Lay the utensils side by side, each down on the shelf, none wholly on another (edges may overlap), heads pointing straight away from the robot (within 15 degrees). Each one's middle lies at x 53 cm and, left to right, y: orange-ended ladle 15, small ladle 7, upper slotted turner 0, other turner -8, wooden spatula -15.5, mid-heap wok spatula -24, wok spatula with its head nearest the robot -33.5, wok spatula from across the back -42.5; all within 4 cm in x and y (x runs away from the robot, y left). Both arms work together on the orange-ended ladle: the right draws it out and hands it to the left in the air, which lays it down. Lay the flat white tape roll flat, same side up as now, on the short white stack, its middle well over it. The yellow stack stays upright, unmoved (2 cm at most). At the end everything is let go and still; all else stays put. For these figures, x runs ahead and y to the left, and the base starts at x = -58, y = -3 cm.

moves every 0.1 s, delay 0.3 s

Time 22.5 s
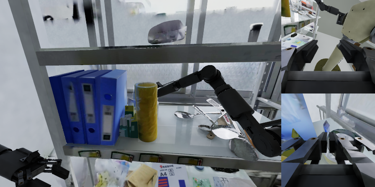C518 R504563419431550552560500580005e586559319 L436591317594519473481464409054e357617286 E500521

hold
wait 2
R502504498
R503508495
R502510497
R501510499
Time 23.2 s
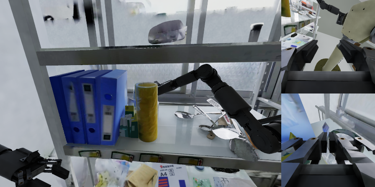C518 R503562420431550553561500579005e584556318 L436591317594519473481464409054e357617286 E500521

R500505500500500500524
R500502500500500500523
R500500500500500500521
R500500500500500500505
hold
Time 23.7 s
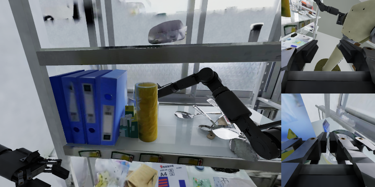C518 R503566419431550553561500579014e585561319 L436591317594519473481464409054e357617286 E500521

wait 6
R503492500501500501500
R505484500502500502500
R518485500504502502500
R529490499505504501500
R546499500506506500500
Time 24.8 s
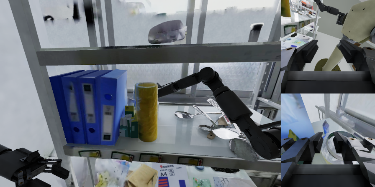C518 R504564419431549553561500579026e587562319 L436591317594519473481464409054e357617286 E500521

R558505501507508498500
R565508500506510497500
R566508499506511497500
R565510496505513497500
R565513493503515496500
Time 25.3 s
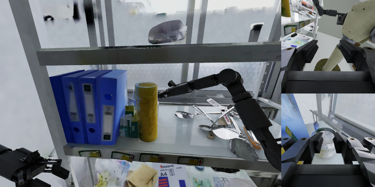C518 R525560418437542565569492572026e601574318 L436591317594519473481464409054e357617286 E500521

R564515489500519496506e526519489
R563517486498521496506e519515490
R560519481495523496509
R560521478493526496507
R556518479494525496509
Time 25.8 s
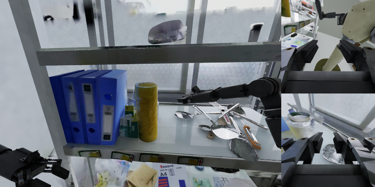C518 R559566414461542582586485549028e620586313 L436591317594519473481464409054e357617286 E500521

R552517480495523497506
R537512485496516498506
R524508490497511498500
R512503495499505499500
R503501499e504497499
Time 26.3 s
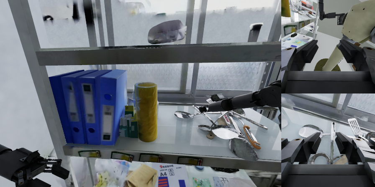C518 R587576403499553585598483511038e625587311 L436591317594519473481464409054e357617286 E500521

hold
hold
hold
hold
R500504505500501500500
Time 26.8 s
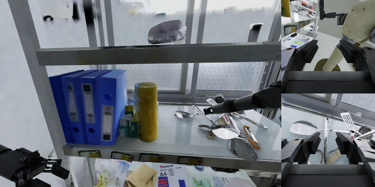C518 R592578401506554584598482505039e626586310 L436591317594519473481464409054e357617286 E500521

R499509511
R499514514500502500500
R499517515
R499515511
R500512507
R500511505
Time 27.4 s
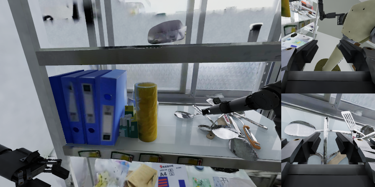C518 R592581405508554584598482502039e625588310 L436591317594519473481464409054e357617286 E500521

R500511504
R500506502499501500461e504499499
R500502500499501500461e504496500
R500499500500500500472
R500500500501500500479
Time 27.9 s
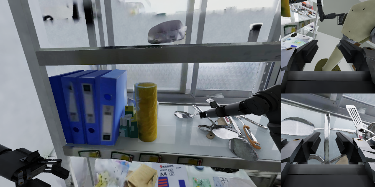C518 R592587408508554584598482502039e624591309 L436591317594519473481464409054e357617286 E500521

R500500500500500500479
R500500500500500500479
hold
hold
R499491500
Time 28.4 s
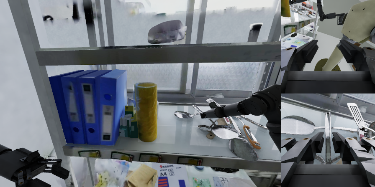C518 R591588408508555583598482502022e625590309 L436591317594519473481464409054e357617286 E500521

R498481500
R498478501
R496479501
R498488500
R499496500
hold
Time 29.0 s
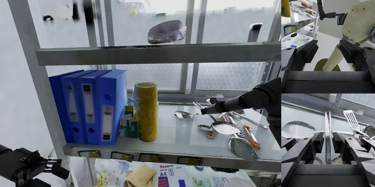C518 R591582409509555583598482501022e624586311 L436591317594519473481464409054e357617286 E500521

hold
hold
R491498495501502503490
R483496490502504505490
R468493481504506509490
R458491474506509512490
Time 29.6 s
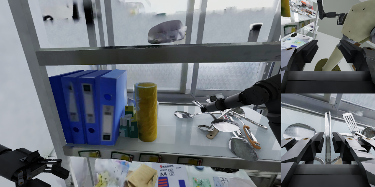C518 R590580408509555583599483500022e621584312 L436591317594519473481464409054e357617286 E500521

R450497471505507508490
R447503471502505504490
R446513473499501498490
R445519474496498492490
R450522476495497490490
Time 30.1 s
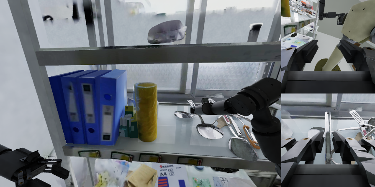C518 R571577397512550586599498487022e606586315 L436591317594519473481464409054e357617286 E500521

R454522479496497491490
R467520485497498494490
R479517490498499496490e487498498
R491514496e498500499
R498513499
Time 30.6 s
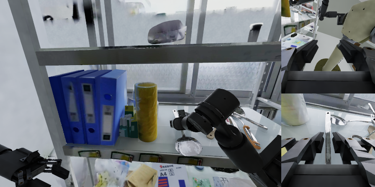C518 R545587386516554583598485491022e586585315 L436591316594519473481464409054e357617286 E500521

R500508500500500500521
R500503499500500500521
R500500500500500500519
R500500500500500500506
hold
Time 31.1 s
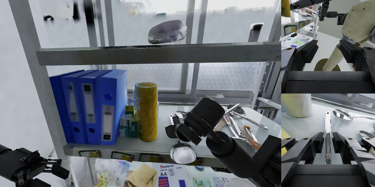C518 R541593384517554582598482491028e583586314 L436591317594519473481464409054e357617286 E500521

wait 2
R501489500
R502478500
R513468510501494504500
R523463519503488507500
R535467529505483510500
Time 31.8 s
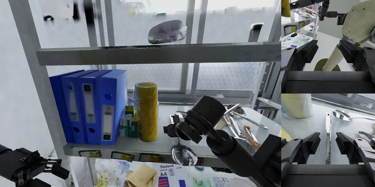C518 R542590384517554582598482491040e586585315 L436591317594519473481464409054e357617286 E500521

R539473533506480512500
R534483526504485509500
R523489517502490506500e545505490
R510495508501495503500e525500494
R505499503
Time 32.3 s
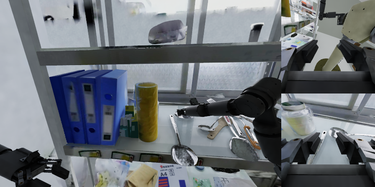C518 R556574396487548587598496517040e609586315 L436591317594519473481464409054e357617286 E500521

hold
hold
hold
R501500500e501500500
R502502500500499498500e502500500
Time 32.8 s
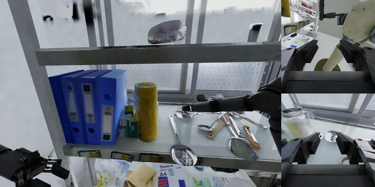C518 R560572399479546586597500524040e619587312 L436591317594519473481464409054e357617286 E500521

R504504501499497496500e503499499
R507506502498496494500e505499499
R509508502498495492500e506498499
R510509502498493490500e508498498
R512510502498492490500e510498497
R514510502498491489500e511498497
R515510501498489488500e512498497
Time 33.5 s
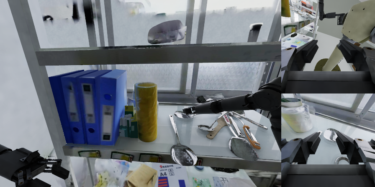C518 R562575399478551583594490532040e621587312 L436591317594519473481464409054e357617286 E500521

R515510500498488488500e512497496
R516509500498488489500e513497496
R517508500499487489500e513497496
R517506499500485489500e514497495
R517504498501485490500e514496495
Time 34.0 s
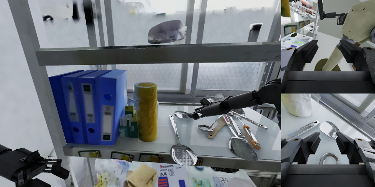C518 R569581400473559576581471551040e627586310 L436591317594519473481464409054e357617286 E500521

R517503498501485491500e514496495
R517501497502485491500e514495495
R516499497503485492500e513495495
R516497497503485493500e513495495
R515495497504486494500e512495495
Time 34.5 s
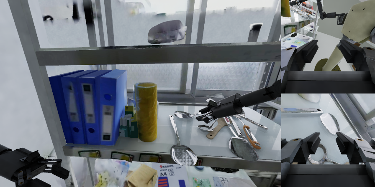C518 R578583399465564568556456570040e634584307 L436591317594519473481464409054e357617286 E500521

R514494496505487494500e512496494
R514493496506487495500e511496494
R513492497506488496500e510497495
R511492497505490497500e509496495
R510493497505491497500e508496496
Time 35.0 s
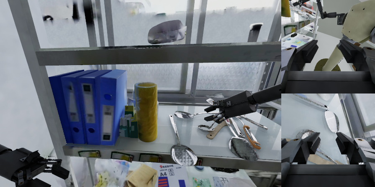C518 R586581397456564563528444578040e640582304 L436591317594519473481464409054e357617286 E500521

R509493498505493498500e506497496
R507494498504494498500e505498497
R505496498503496499500e503498498
R503497499e502499499
Re501498500
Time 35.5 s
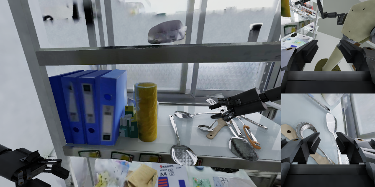C518 R591577395449561560511435575040e644580302 L436591317594519473481464409054e357617286 E500521

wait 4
B505498503
B510497506
B514495508
B517494510
B518493511
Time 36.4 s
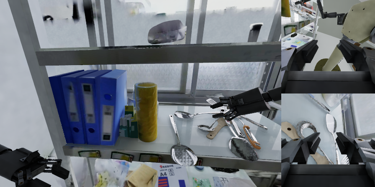C518 R592576395448560560509434574040e645580302 L436591317594519473481464409054e358617286 E500521

B518493511
B518493511
B518493511
B518492510
B518492510
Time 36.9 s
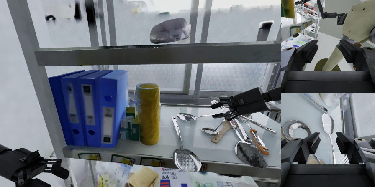C519 R595579399447560560509434574040e648582306 L439594320594519473482464409054e361619289 E500521

B518492510
B518493510
B517493511
B517493511
B517493511
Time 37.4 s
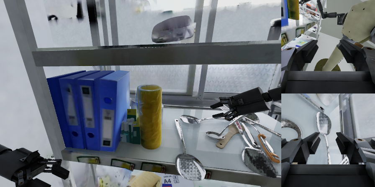C519 R593577395448560560509434574040e646581302 L437592317594519473481464409054e358618286 E500521

B518493510
B518492510
B518492510
B518492511
B518493511
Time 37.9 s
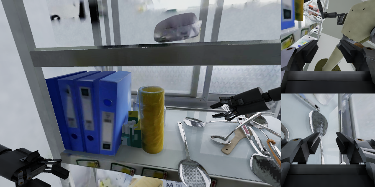C519 R591580395447560560508434574040e645583302 L436595314595519474482464408054e358620282 E500521

B518493511
B517493511
B517493510
B517493510
B517493510
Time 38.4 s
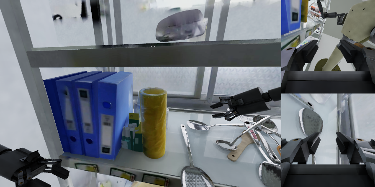C519 R595580395448560561509434574040e648584301 L438595317594519473481464409054e360621286 E500521

B518492510
B518492511
B513494508
B509496505
hold
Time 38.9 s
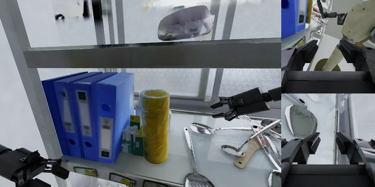C519 R595578393448560560509434574040e648581299 L439593314594519473481464409054e360618283 E500521

hold
hold
hold
hold
R503505495494499499500
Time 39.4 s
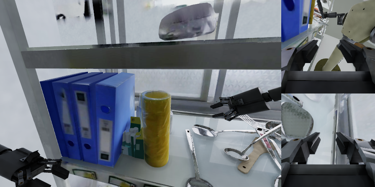C518 R592575395447560560509434574040e645577301 L436590316594519473481464409054e358615284 E500521

R506508489489499499500
R511513480481499499500
R515518473473499499500
R515518471472499499500
R514517471472499499500
R511513478479500499500
R507507485486500499500
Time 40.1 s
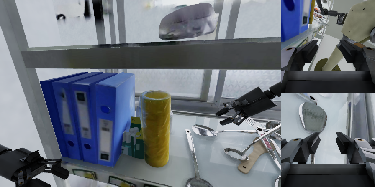C518 R598582385447577537507461592040e642566305 L436590316594519473481464409054e358615284 E500521

R503503493494499500500
R500500498
hold
hold
hold
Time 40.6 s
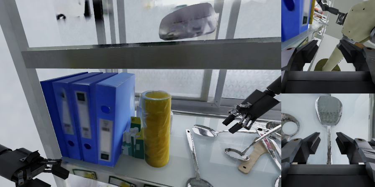C518 R602587377448584514506488599040e637553308 L436590316594519473481464409054e358615284 E500521

hold
R496508503
R493516507499499501500
R495517505
R496515502
R498509500500500500460
R499503500500500500460
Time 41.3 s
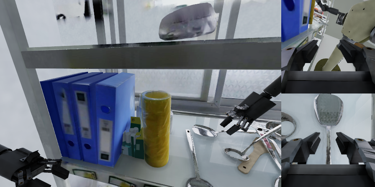C518 R601591378447584512505488599040e636555309 L436590316594519473481464409054e358615284 E500521

R500500500500500500472
R500500500500500500478
R501500500500500500478
R501500500500500500478
R500499500
